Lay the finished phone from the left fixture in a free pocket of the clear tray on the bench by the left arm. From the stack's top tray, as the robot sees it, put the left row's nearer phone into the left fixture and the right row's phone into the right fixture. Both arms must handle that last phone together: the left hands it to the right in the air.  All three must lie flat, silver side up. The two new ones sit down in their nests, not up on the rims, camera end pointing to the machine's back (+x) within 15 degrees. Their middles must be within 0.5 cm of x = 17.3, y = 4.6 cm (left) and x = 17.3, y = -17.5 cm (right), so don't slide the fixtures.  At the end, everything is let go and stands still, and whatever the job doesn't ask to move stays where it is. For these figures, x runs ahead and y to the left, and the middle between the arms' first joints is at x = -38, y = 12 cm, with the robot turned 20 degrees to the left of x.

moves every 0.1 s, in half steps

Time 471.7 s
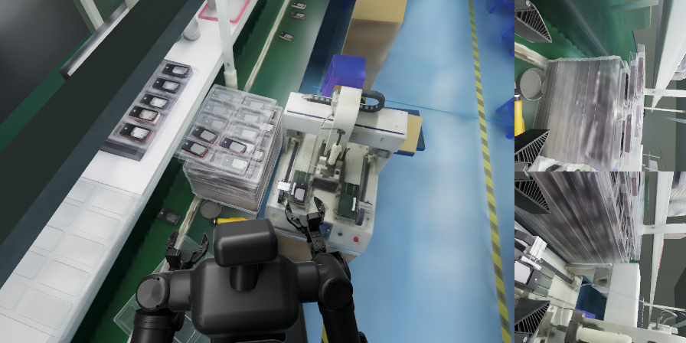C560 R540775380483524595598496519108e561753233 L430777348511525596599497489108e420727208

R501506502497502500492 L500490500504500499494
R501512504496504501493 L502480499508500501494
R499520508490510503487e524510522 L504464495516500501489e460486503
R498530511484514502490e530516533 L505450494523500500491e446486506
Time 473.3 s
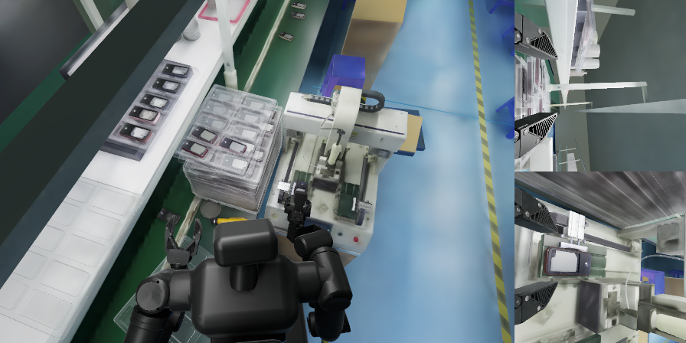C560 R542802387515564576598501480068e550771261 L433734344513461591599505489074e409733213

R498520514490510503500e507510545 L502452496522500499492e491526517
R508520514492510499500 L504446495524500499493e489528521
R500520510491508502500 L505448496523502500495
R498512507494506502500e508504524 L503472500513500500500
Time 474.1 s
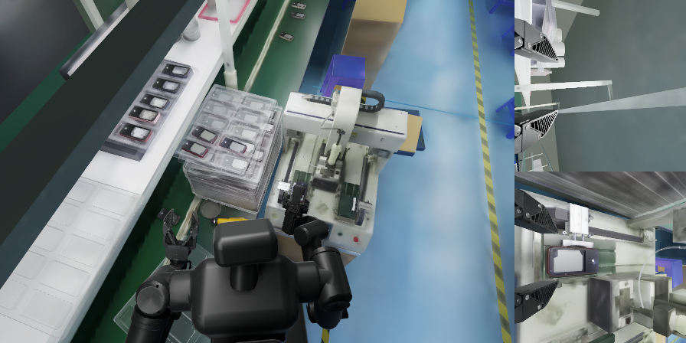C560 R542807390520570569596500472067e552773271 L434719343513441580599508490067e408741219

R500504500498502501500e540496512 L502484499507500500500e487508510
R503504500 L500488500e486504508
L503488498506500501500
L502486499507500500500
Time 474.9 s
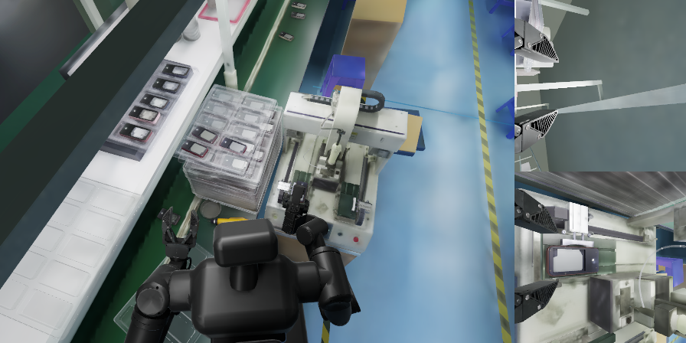C560 R542808390521570568596500471067e561772274 L434714342513436576599509490067e407744221

hold
hold
hold
hold
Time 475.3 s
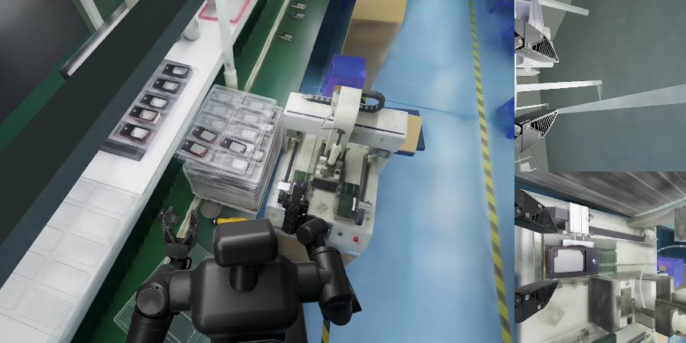C560 R542808390520570568596500471067e562772274 L434714342513436576599509490067e407744221

hold
hold
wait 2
R501504504
R503510508
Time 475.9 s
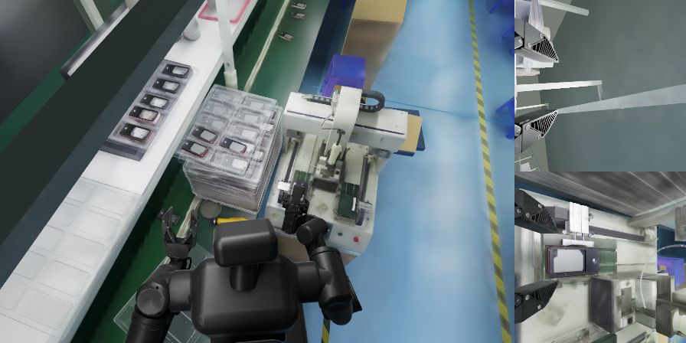C560 R543808390521571568596500471067e563771274 L434714342513436576599509490067e407744221

R504518515
R506524518e529494521
R504516512e533492520
R506514511
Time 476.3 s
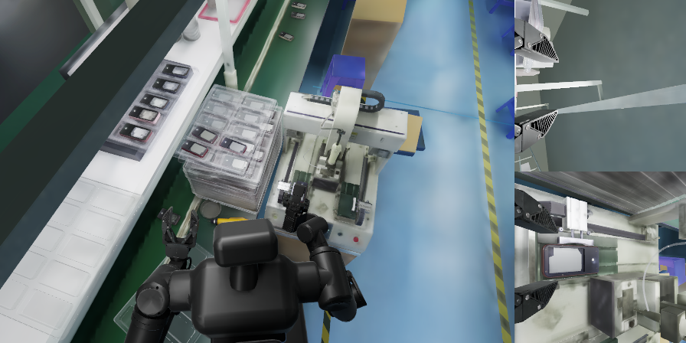C560 R544812393521570568596500471067e566770277 L434714342513436576599509490067e407744221

R501518512
R503518510
R503514508
R501508504e517494512
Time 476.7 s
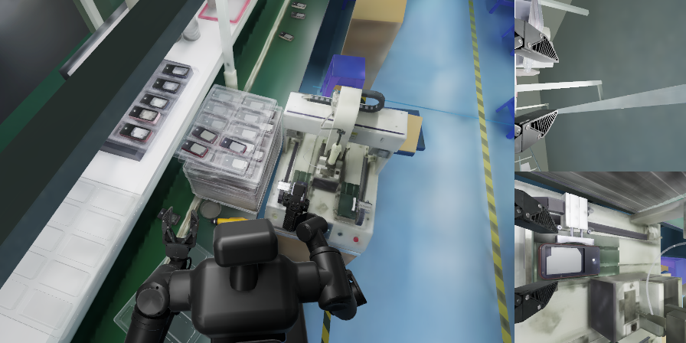C560 R544815395520571568596500471067e567770278 L434714342513436576599509490067e407744221

R500508503e518494511
R501510504
R501512504
R501510504
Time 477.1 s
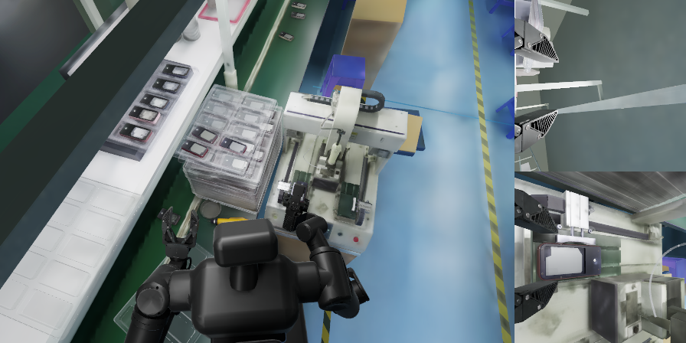C560 R544817396521571568596500471067e569770279 L434714342513436576599509490067e407744221

R500508503
R498502501500500500473
R498500501500500500473
R500500500500500500480
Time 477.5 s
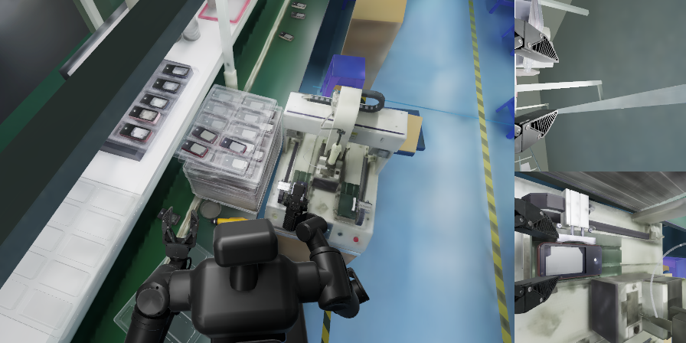C560 R544818396521570568596500471054e569770280 L434714342513436576599509490067e407744221

R499500498500500500487
R497500500500500500487
R497500500500500500487
Re508498504
Re508498504
hold
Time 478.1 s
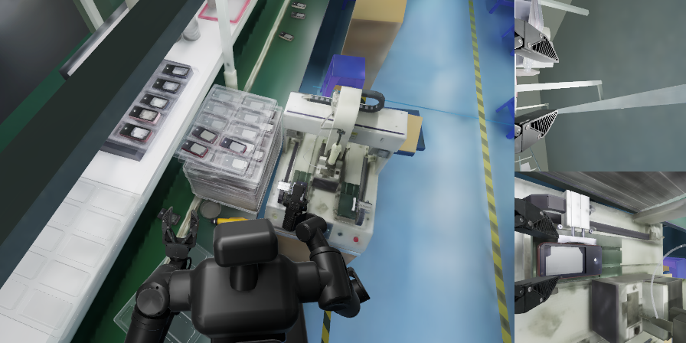C560 R544818396521571568596500471054e570769280 L434714342513436576599509490067e407744221

hold
hold
R502492499
R502484499
R499468496
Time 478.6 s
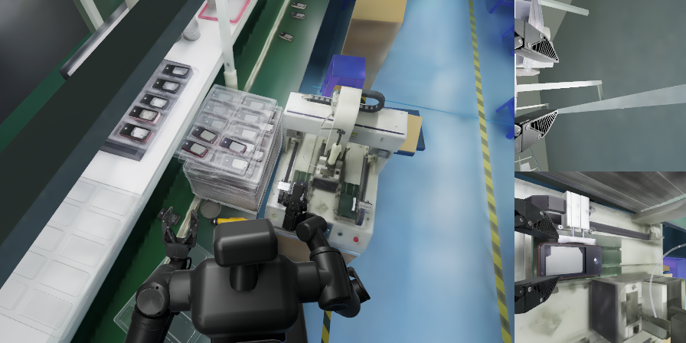C560 R544816395521571567596500471054e570769280 L434714342513436576599509490067e407744221

R496454495500498500490
R485452484500490500490
R476452475503484500490
R464470459502478499490
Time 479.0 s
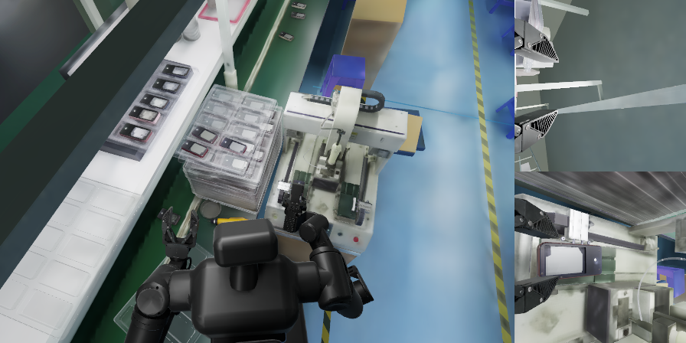C560 R540808392516571569597500477054e572768279 L434714342513436576599509490067e407744221

R455484451500474500490
R462494461498480501490
R464496459500478500490
R452496451500472500490
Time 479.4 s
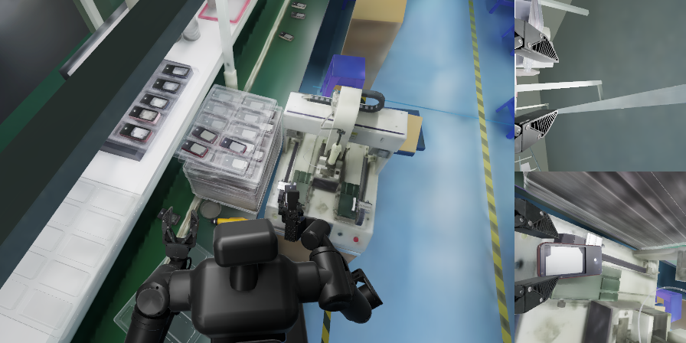C560 R531805383503570571600500496054e579765274 L434714342513436576599509490067e407744221

R459500453499476498490
R458500454499476498490
R451498449500472500490
R456498456500476500490
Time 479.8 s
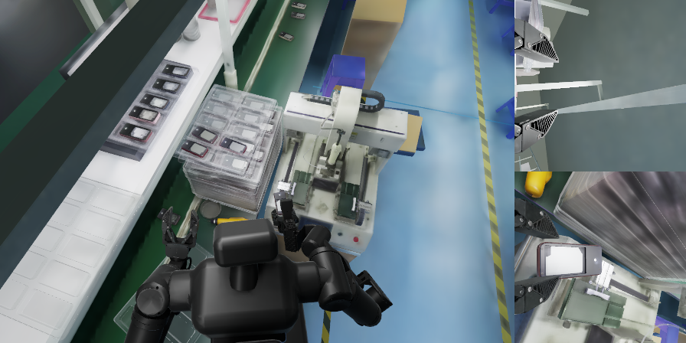C560 R522805374490570570599500514054e585761271 L434714342513436576599509490067e407744221

R458498454500476500490
R450496450500472500490
R456498456497476500490
R451500459497480500490
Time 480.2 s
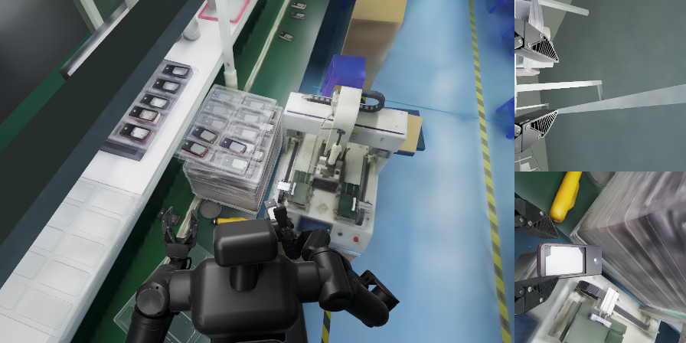C560 R513805366479571567595499531054e589758271 L434714342513436576599509490067e407744221

R442500461500478500490
R442502461500478500490
R443504468499482498490
R434506470497482500490
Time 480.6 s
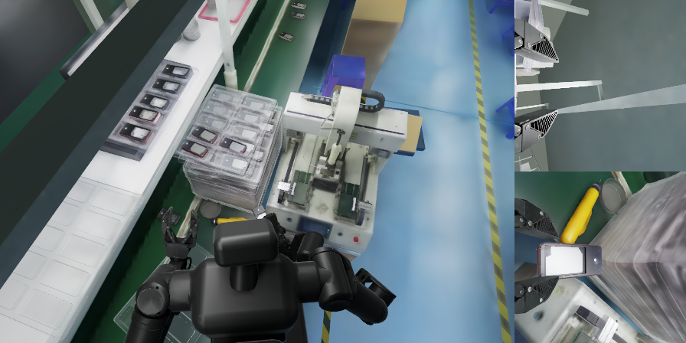C560 R504806359471572564591499542054e588759273 L434714342513436576599509490067e407744221

R428506472498482501490
R429508473500484500490
R427510473498484501490
R427510473497486500490
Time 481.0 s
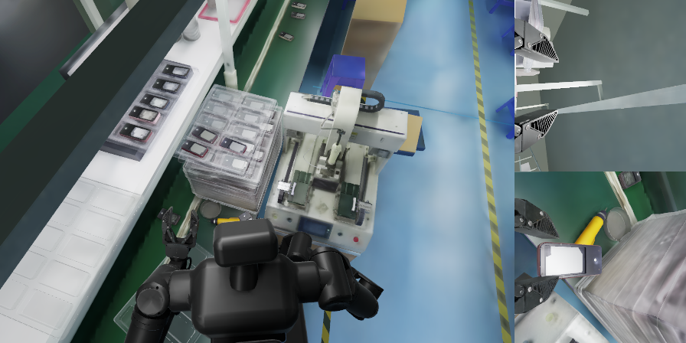C560 R488808353464573558584499554054e580764277 L434714342513436576599509490067e407744221

R452506484497490500490e465520507
R451504485498490501490
R443508481500488500490
R427510473497484500490
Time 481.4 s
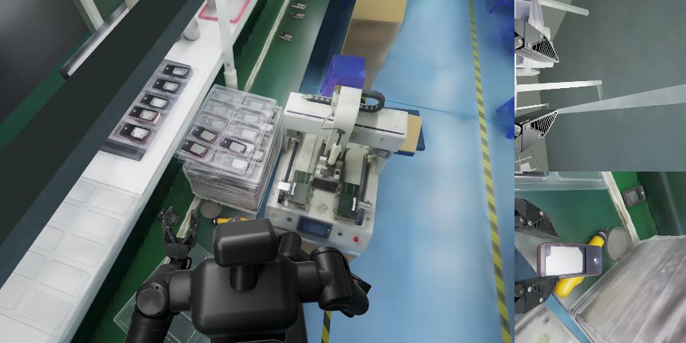C560 R477810349460574554580499561054e573768279 L434714342513436576599509490067e407744221

R451506482497490500490
R452504484500492500490
R443510478499488498490
R427510470497484500490
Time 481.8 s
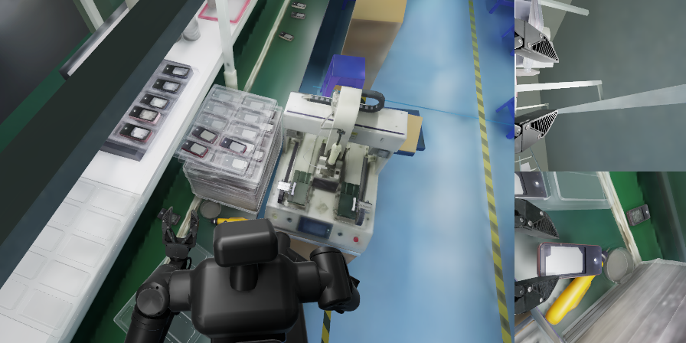C560 R466812345456575550574499567054e565771283 L434714342513436576599509490067e407744221

R452504484500490500490
R451504482500490500490
R441510479497486500490
R427510473497484500490
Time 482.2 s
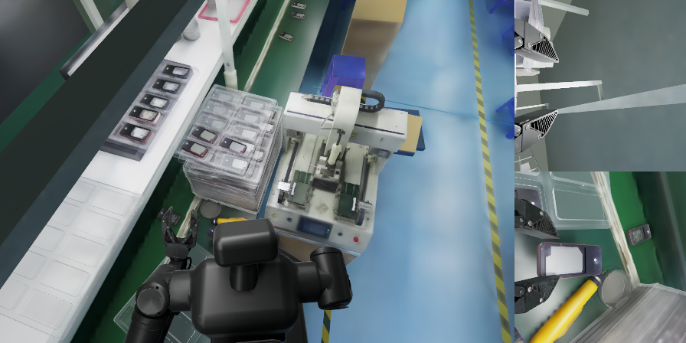C560 R456814341453575546569499572054e559773286 L434714342513436576599509490067e407744221

R455504484500490500490
R453506481498490501490
R443512478499490498490
R428512472499488498490e455500537
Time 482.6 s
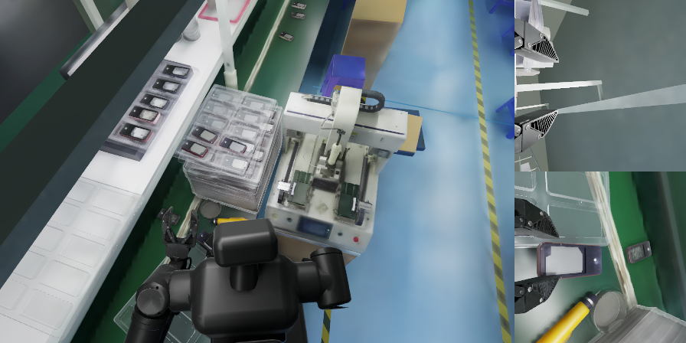C560 R444816337450576541563499578054e550774290 L434714342513436576599509490067e407744221

R430516471498488501490e461498538
R441518479500490500490
R450518478500494500490
R466510485
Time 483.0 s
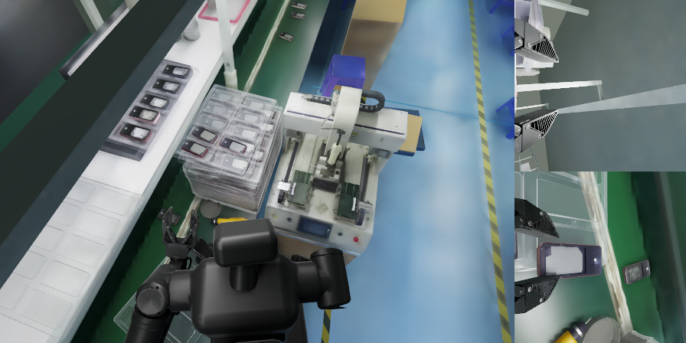C560 R433820333448576538559499581054e543773294 L434714342513436576599509490067e407744221

R476512485500498500490
R477512487e487496515
R476510485e487496520
R482510493
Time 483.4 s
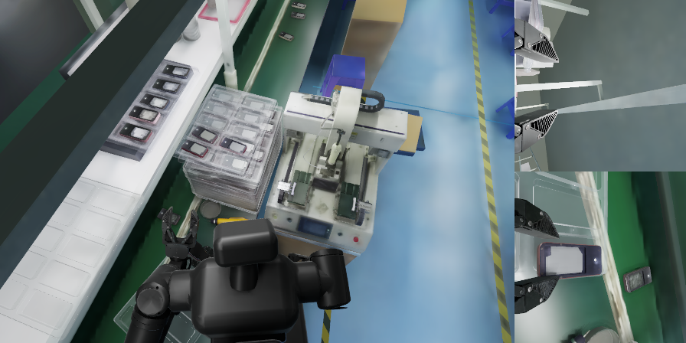C560 R429822330448576538558499581054e541773296 L434714342513436576599509490067e407744221

R485508494
R488506494
R487504493
R487504493
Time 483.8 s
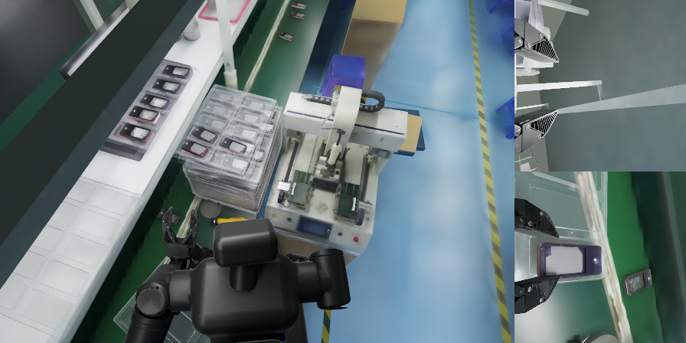C560 R426824330448576538558499581054e539773296 L434714342513436576599509490067e407744221

R487506490e495496516
R492504493e499496521
hold
hold
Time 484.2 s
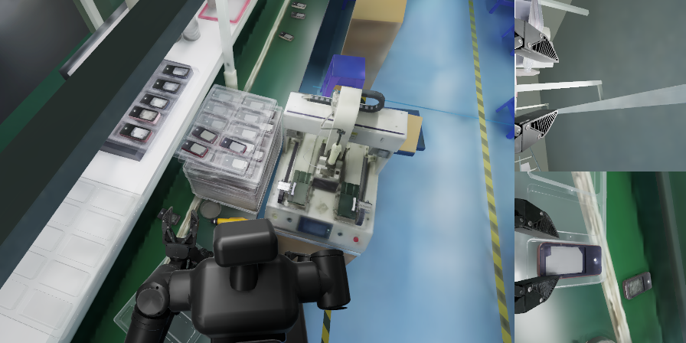C560 R425824329448576538558499581054e538772298 L434714342513436576599509490067e407744221

hold
hold
R502504499
R500508497
R500512497
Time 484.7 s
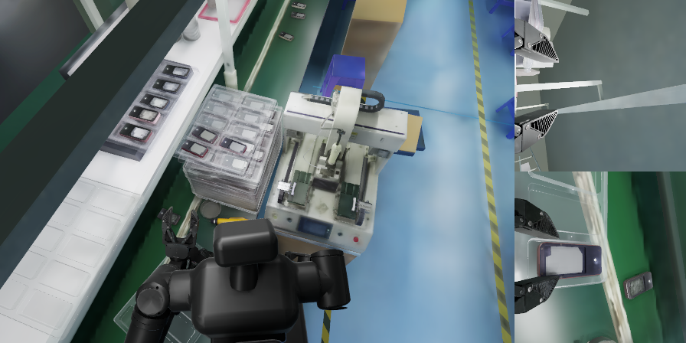C560 R425825328448576538558499581054e539772299 L434714342513436576599509490067e407744221

R502514496
R503514498497500500490e505498514
R503514498e505496516
R502512503
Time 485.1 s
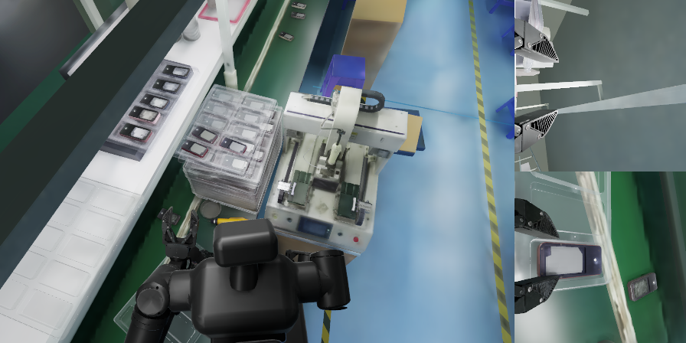C560 R425828328448577537558500581054e539772300 L434714342513436576599509490067e407744221

R500510500
R499512498
R500514500
R500510500
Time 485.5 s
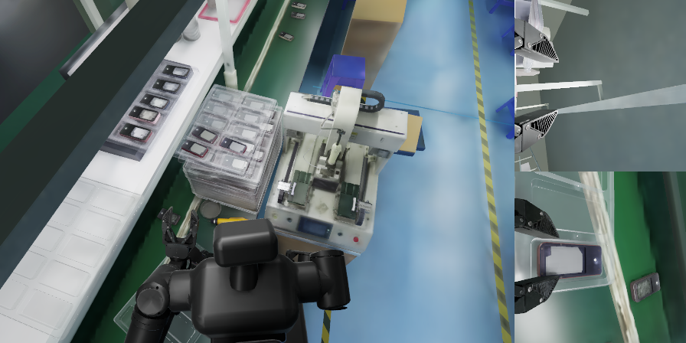C560 R426830328448577537558500581054e540772300 L434714342513436576599509490067e407744221

R500510500
R500512500e503496513
R499510498e504496515
R502508503
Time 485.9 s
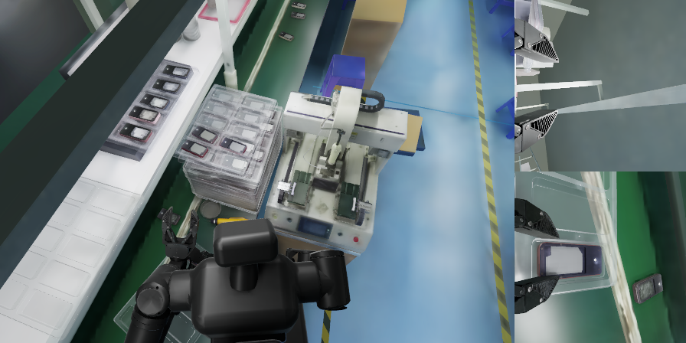C560 R425832328447577537558501581054e540771302 L434714342513436576599509490067e407744221

R500500500
hold
hold
hold
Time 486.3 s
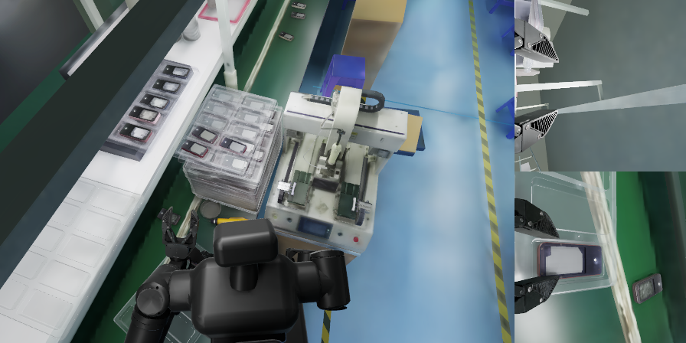C560 R425832328448577537558501581054e540771302 L434714342513436576599509490067e407744221

R502500499500500500514
R500500500500500500514
R500500500500500500511
R500500500500500500505
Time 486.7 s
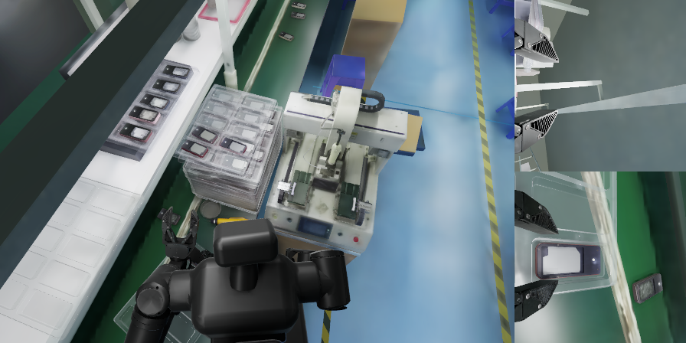C560 R425832328448577537558500581065e540771302 L434714342513436576599509490067e407744221

hold
hold
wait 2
R506490498
R512482496
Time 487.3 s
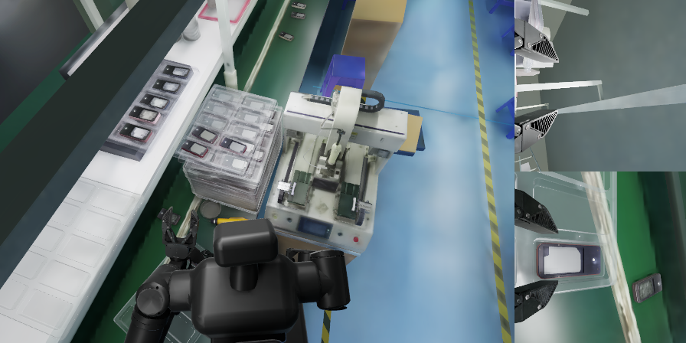C560 R426831327448577537558500581066e541771302 L434714342513436576599509490067e407744221

R526464498
R538450497
R553438507
R565434513
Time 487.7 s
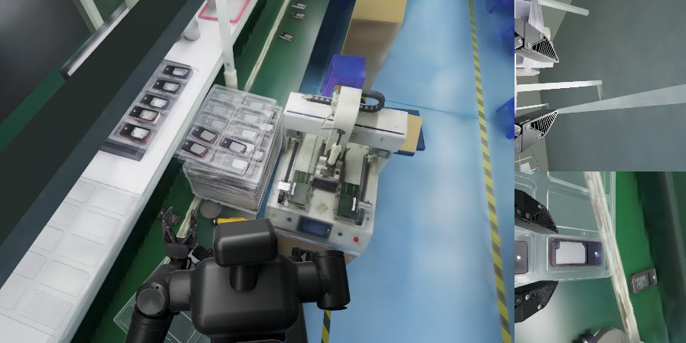C560 R433822326448577537558500582066e547772302 L434714342513436576599509490067e407744221

R579436531
R584438541
R577450545
R564458541
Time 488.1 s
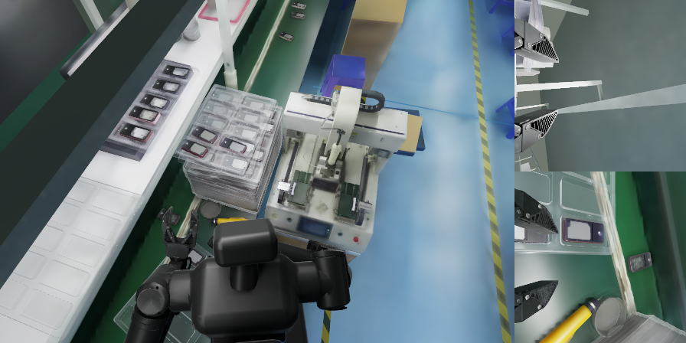C560 R451809333448577536558501582066e561769305 L434714342513436576599509490067e407744221

R559464535
R541474527
R541474527
R549468525
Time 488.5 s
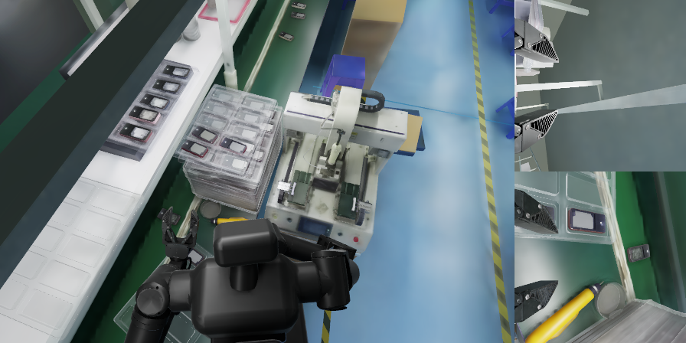C560 R460804337447577536558501582066e569765307 L434714342513436576599509490067e407744221

R559464538
R539474528
R539474525
R548468524
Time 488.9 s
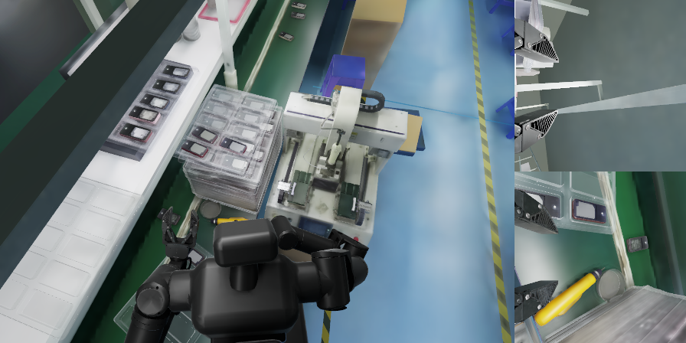C560 R469798342447577536558501582066e577761309 L434714342513436576599509490067e407744221

R558462536
R538474527
R539456531
R547434535
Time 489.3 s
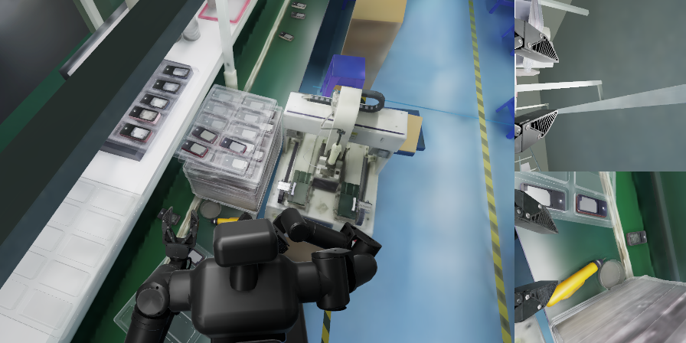C560 R478790347447577535558502582066e585754312 L434714342513436576599509490067e407744221

R541408557
R524396552
R509388551
R504386552
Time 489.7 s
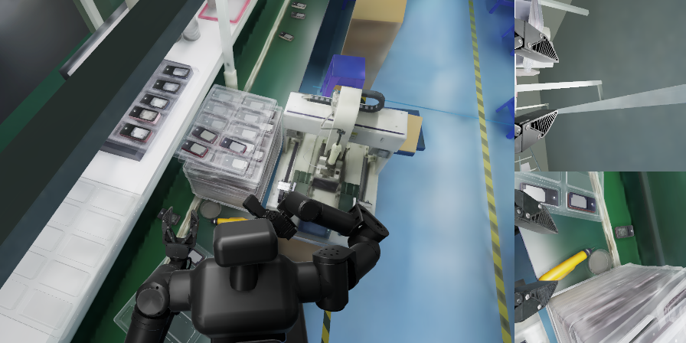C560 R483770355448578535558502582066e587742325 L434714342513436576599509490067e407744221

R500384550
R500384546
R496388548e502394562
R492392549e500390553
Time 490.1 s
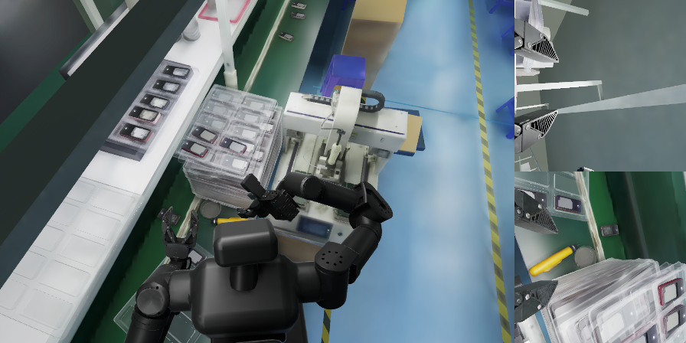C560 R482748362447577535558502582066e585726338 L434714342513436576599509490067e407744221

R483414561506500501500
R465436567
R455468560501496502500
R451488555e457478530
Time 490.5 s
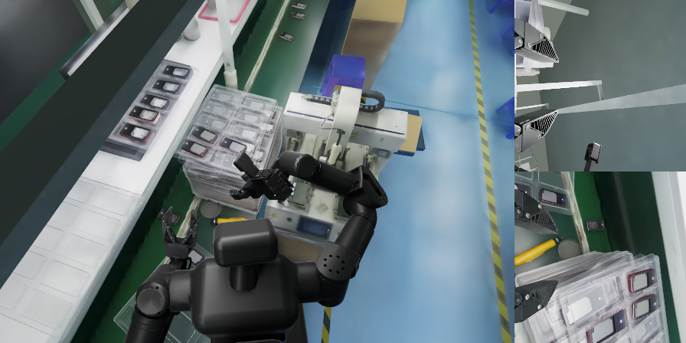C560 R477738374446576537557500582066e580716346 L434714342513436576599509490067e407744221

R451498555501496502500e457486526
R453500554501496502500
R452504552500496503500
R449504552500496503500
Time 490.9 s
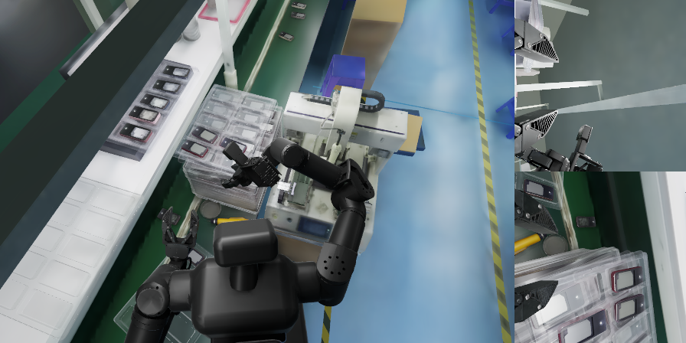C560 R466739387444575536554500584066e569715351 L434714342513436576599509490067e407744221

R465500534
R467498533501498502500e474486512
R458500547502496503500e468480514
R452502552
